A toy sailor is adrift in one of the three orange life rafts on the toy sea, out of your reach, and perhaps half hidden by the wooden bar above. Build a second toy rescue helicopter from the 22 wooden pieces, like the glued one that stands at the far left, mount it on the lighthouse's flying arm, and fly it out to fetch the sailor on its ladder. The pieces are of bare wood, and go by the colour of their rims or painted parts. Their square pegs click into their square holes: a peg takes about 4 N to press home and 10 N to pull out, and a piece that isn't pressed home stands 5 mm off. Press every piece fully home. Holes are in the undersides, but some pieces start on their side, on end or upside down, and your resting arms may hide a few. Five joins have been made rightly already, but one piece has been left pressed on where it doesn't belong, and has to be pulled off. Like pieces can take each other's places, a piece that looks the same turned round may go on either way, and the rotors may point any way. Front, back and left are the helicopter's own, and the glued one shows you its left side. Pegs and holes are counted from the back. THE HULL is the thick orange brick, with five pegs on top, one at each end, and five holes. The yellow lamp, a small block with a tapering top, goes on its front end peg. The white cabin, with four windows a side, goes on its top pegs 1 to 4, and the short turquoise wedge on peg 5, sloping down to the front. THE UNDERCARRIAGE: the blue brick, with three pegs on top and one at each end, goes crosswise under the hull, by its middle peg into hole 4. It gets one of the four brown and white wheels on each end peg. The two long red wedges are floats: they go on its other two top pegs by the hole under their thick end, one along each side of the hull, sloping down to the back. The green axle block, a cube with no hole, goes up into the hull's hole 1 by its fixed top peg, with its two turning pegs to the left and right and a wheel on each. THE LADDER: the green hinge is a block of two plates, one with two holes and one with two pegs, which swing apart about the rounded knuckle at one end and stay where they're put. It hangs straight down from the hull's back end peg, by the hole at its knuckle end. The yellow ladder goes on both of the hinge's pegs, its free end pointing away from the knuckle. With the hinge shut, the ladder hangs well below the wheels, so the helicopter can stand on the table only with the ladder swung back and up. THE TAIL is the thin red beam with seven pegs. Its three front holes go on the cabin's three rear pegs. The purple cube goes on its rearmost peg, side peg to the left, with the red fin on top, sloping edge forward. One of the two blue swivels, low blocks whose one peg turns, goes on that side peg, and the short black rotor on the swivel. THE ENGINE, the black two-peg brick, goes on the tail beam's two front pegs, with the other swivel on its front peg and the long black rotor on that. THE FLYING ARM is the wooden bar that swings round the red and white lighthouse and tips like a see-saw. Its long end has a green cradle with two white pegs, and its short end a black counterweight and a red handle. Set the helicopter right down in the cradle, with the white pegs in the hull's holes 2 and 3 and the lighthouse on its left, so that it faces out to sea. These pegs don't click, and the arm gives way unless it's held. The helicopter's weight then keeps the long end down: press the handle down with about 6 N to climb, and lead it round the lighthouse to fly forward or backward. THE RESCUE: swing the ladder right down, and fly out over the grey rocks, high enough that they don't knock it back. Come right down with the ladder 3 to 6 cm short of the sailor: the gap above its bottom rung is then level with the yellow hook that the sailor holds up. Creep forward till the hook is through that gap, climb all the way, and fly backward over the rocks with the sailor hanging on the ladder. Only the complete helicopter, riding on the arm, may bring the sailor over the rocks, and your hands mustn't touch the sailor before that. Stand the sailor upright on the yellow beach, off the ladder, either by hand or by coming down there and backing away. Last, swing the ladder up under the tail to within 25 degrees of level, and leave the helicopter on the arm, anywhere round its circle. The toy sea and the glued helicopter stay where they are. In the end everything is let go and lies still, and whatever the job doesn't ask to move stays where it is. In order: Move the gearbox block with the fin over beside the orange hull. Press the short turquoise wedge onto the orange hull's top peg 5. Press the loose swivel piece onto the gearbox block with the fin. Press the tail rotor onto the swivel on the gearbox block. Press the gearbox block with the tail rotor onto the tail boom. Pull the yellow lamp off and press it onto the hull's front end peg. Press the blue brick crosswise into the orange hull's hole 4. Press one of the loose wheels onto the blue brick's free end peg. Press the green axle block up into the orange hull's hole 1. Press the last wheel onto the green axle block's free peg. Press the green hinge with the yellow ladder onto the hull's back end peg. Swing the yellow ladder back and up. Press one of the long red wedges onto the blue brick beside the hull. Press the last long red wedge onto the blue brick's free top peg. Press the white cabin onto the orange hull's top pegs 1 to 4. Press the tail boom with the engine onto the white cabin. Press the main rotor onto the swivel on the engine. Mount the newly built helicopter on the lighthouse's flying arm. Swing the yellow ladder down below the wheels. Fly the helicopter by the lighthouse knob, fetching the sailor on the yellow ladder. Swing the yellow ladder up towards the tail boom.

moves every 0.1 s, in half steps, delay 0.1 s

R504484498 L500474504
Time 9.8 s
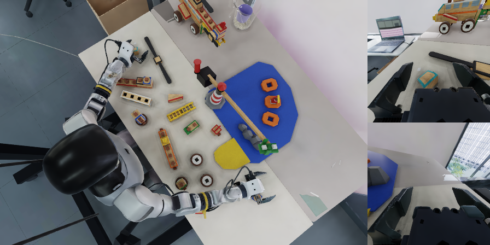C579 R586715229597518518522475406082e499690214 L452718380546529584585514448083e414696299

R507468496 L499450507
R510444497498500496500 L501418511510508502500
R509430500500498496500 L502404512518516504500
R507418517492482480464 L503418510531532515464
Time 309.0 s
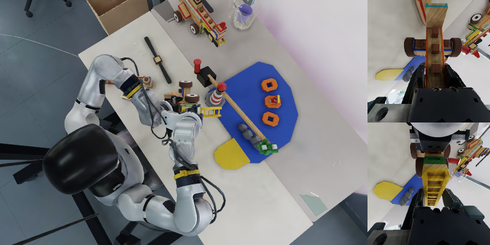C579 R512668292524581554501444583031e506623222 L500689304552574544503447585032e450635314

R494504497
R494504497
R494502497
R494504497
R496504497
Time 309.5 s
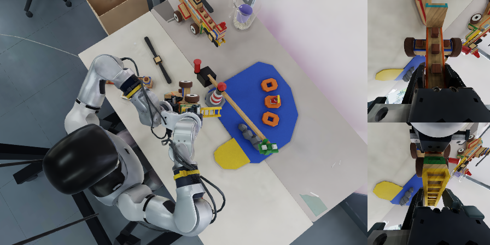C579 R512668292524581554501444583031e506623222 L500689304552574544503447585032e450635314

R496504497
R496502497
R496502497
R497502499
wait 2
R505506506 L504494500501500497490
R512512514496498502490 L508488498503500496490
R515514512 L508488498
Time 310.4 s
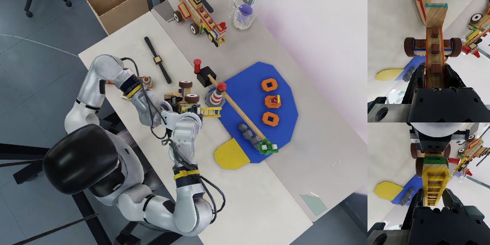C579 R512669292522582553501445584031e506623223 L500688304551573544503447585032e450635314

R518512509 L509488495500502496490
R514508504496502497490 L508490494
R513506502495504494490 L508490494
R514506501497502499490 L508490494
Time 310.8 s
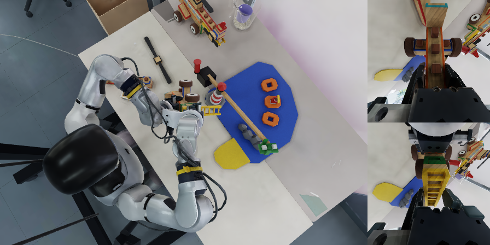C579 R512670293521583552501447585031e506624224 L500688305551573545503447585032e450635314

R514510501502500504490 L508490494
R512508501507502501490 L508490494
R510506497508508494490 L506492495
R511506499503508492490 L506492495
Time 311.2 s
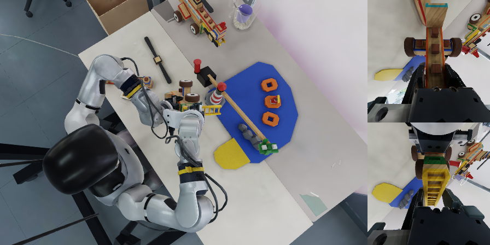C579 R513670293519582553501445584031e506624224 L500688305552573544503447585032e450635314

R512506501497504495490 L504494495
R508504503 L501498497
R501500502 L499500498500500500490
R502494499501504497490 L496506500
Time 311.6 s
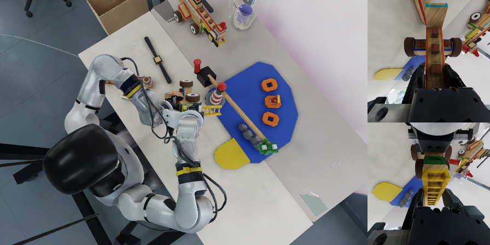C579 R513669293521582553501446584031e506623224 L500688304552573544503447585032e450635313

R501488497 L495510503500500504490
R502490499 L493510504
R503494501 L491512505
R499496503 L490514507501498506490
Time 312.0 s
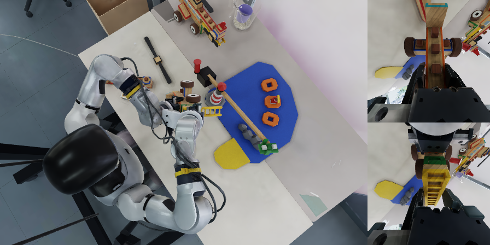C579 R513668292523582552502446584031e506623223 L501687304554572543503447585032e450635313

R499498503 L490514507501498506490
R500498504 L490514507501498506490
R500498504 L490514507501496506490
R500496504 L490512507500498504490
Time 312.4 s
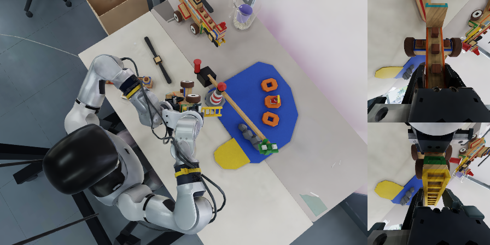C579 R513668292523582552502446584031e506623223 L501687304554572544503447585032e450635313

R502496504 L492512506
R501496502 L493510504
R501496502 L495510503
R501494502 L495508503
